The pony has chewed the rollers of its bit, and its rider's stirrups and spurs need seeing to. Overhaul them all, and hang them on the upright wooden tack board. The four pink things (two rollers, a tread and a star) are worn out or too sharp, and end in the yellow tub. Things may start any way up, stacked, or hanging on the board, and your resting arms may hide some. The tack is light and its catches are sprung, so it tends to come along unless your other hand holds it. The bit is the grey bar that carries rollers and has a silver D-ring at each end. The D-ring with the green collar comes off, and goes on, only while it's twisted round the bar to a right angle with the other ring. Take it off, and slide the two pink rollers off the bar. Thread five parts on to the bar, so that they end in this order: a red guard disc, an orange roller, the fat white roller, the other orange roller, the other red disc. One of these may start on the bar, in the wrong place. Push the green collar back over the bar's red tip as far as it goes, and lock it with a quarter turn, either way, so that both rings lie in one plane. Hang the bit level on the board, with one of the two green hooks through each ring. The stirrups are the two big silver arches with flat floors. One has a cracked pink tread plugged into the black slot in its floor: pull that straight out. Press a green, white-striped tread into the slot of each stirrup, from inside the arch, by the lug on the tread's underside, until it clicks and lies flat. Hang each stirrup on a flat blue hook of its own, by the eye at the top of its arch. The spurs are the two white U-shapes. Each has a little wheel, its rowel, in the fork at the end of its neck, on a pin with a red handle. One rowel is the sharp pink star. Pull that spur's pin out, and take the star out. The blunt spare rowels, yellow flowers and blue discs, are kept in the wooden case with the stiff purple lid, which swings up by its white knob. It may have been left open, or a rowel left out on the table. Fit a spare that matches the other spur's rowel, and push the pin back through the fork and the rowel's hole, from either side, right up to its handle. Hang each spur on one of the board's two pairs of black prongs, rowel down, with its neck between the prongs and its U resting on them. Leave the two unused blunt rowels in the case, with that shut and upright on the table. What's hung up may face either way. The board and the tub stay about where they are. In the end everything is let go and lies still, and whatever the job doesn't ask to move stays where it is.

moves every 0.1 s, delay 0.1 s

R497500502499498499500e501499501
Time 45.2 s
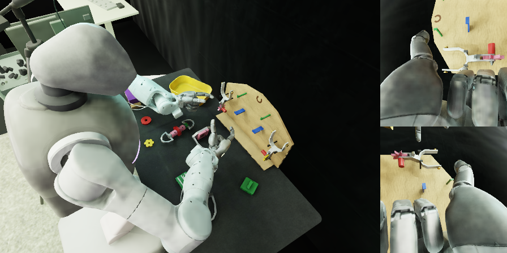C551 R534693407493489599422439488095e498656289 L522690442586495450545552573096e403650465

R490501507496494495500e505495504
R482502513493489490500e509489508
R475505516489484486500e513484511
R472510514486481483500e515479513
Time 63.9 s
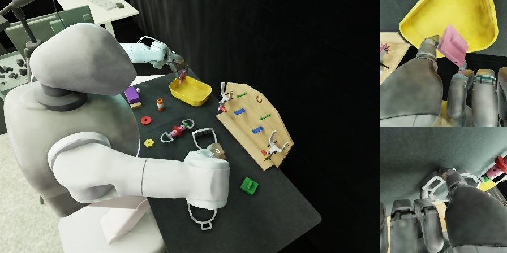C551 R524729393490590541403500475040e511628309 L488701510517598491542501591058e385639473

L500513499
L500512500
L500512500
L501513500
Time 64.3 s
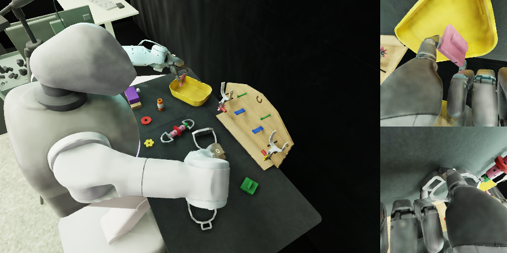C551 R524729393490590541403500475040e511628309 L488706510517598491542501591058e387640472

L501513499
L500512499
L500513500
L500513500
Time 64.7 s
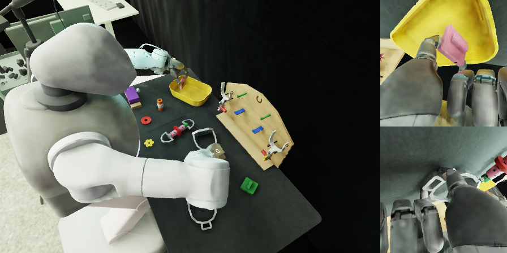C551 R524729393490590541403500475040e511628309 L488711510517598491542501591057e388642471

L500512500
L500511500
L501509499
L501508499
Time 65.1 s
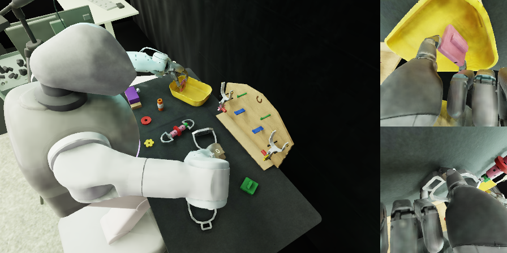C551 R524729393490590541403500475040e511628309 L488716510517598491542501591057e389644471

L500504500500500500521
L500501500500500500521
L500500500500500500515
hold
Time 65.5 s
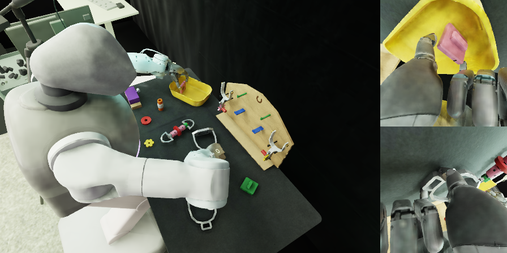C551 R524729393490590541403500475040e511628309 L488718510517598491542501591071e390645470

hold
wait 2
L500493500
L499485501
L499483502
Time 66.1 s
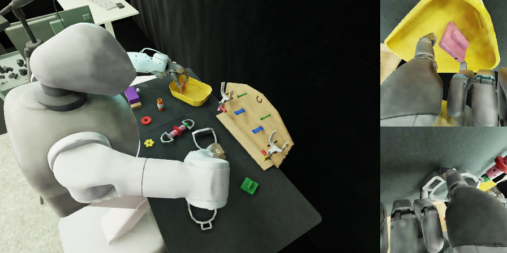C551 R524729393490590541403500475040e511628309 L488715510517598491542501591072e389644471

L499483501
L499478500
L499473500
L499472501
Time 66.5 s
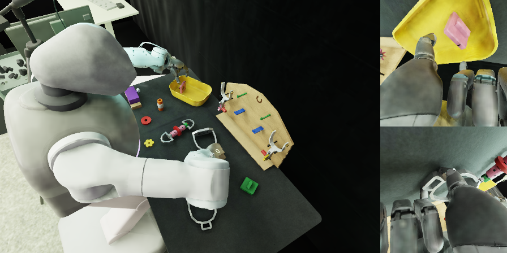C551 R524729393490590541403500475040e511628309 L488706510517598491542501591072e387641472

L499472501
L500484501
L500497501
hold
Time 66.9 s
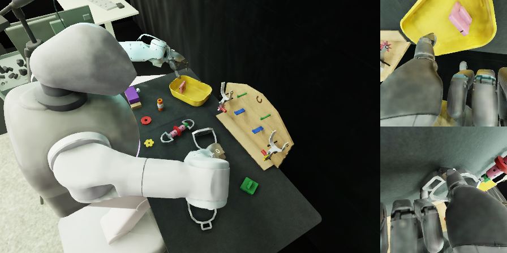C551 R524729393490590541403500475040e511627309 L488698511517598491542501591072e385638473

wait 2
R500495500
R500490500
R501483501
R501479500
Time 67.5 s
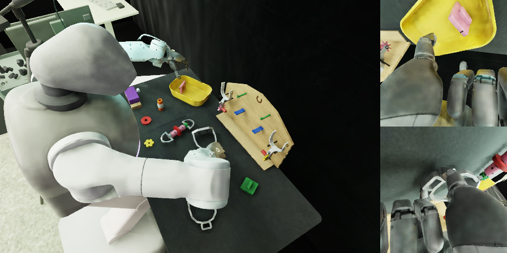C551 R524726394489591541403500475040e511625308 L488698511517598491542501591072e385638473

R502472500
R501466500
R501479500e500481499
R501496500e500492505
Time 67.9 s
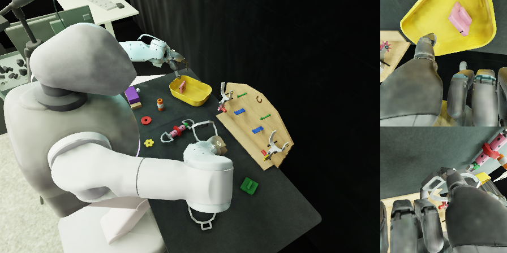C551 R524714393490591541403500475040e511618305 L488698511517598491542501591072e385638473

hold
hold
hold
R499499501e500500501
R496500503501501503490e500502501
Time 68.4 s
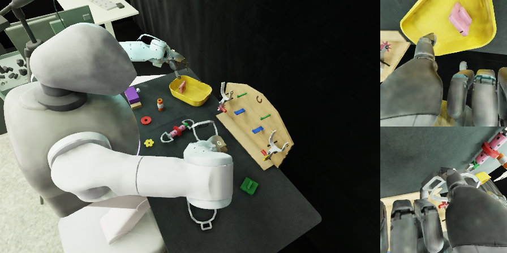C551 R524714394490591541403500475040e512616306 L488698511517598491542501591072e385638473

R492501505502503506490e500504500
R488502508504503508490e500507501
R484502511505504511490e500509501
R482501512506506513490e500510501
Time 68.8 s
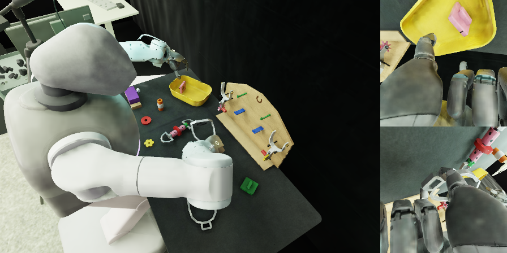C551 R520714396482587546403491479040e512618306 L488698511517598491542501591072e385638473

R479500514507506514490e500511501
R478499516507507516490e500513500
R478497517508508518490e499515500
R478496518509509519490e499516500
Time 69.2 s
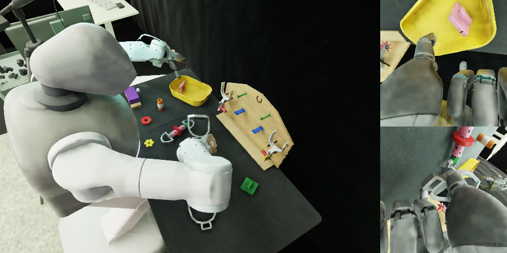C551 R510714403468576557405470487040e511623306 L488698511517598491542501591072e385638473

R479495518510511520490e498517500
R480493518510512520490e498517500
R483491518509512520490e497517499
R486490517509513521490e497517498
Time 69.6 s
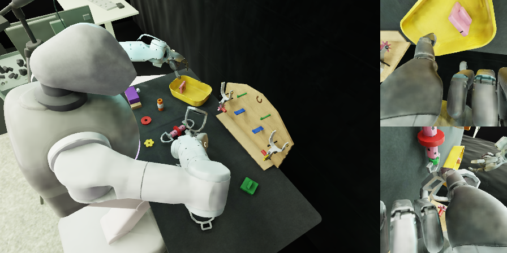C551 R502711411459554574418443496040e511631306 L488698511517598491542501591072e385638473

R489491515509514521490e496518498
R492491513509515521490e496518498
R495492512508516521490e495517498
R497493510507516519490e495517498
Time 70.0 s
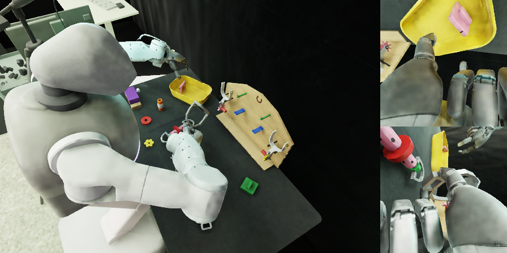C551 R497707418464530588441419503040e509639305 L488698511517598491542501591072e385638473

R499494507506516519490e494517497
R501497505505515519490e494516496
R503499503504515517490e494515497
R504500501503515516490e494514497
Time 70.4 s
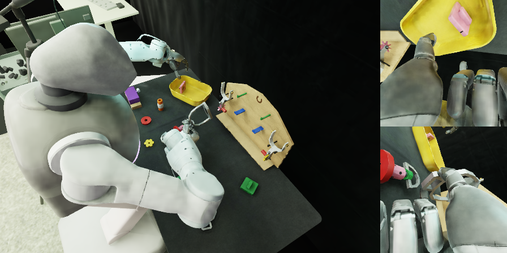C551 R498706420481514597468405507040e506646304 L488698511517598491542501591072e385638473

R504501500503514515490e494513496
R504502499502512514490e494511497
R503503498501511513490e495510497
R503504497501510511490e495509497
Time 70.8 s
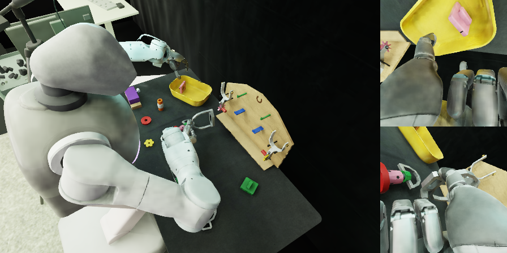C551 R499706420497509600490401508040e504651303 L488698511517598491542501591072e385638473

R502504497500508509490e496507497
R502502498500506507490e497505498
R501502498500504505490e498504498
R500501499500503502490e499502499
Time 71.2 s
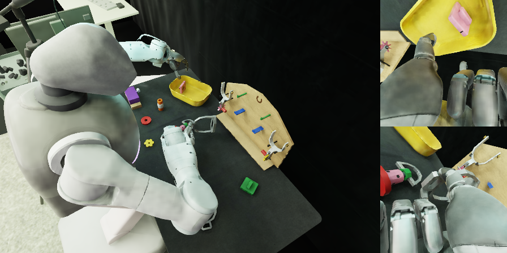C551 R500708419509509599506401509040e502654302 L488698511517598491542501591072e385638473

Re500501500
hold
hold
hold
